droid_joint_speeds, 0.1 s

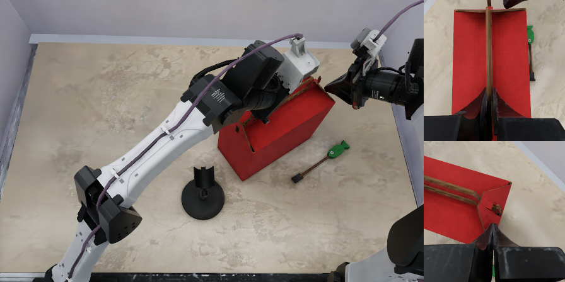R joints -15 99 91 -43 -56 -46, 439 -281 237, 55 71 -44, 80 -60 1, 0. L joints -49 131 141 -47 7 5, 389 -150 239, 44 -68 -59, -84 -54 0, 4. Camera 13 10 862, 41 -3 -91, 0 -100 3

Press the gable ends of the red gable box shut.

[0.01, -0.01, 0.00, 0.00, 0.01, 0.01, 1.00, 0.00, 0.00, 0.00, 0.00, 0.00, 0.00, 1.00]
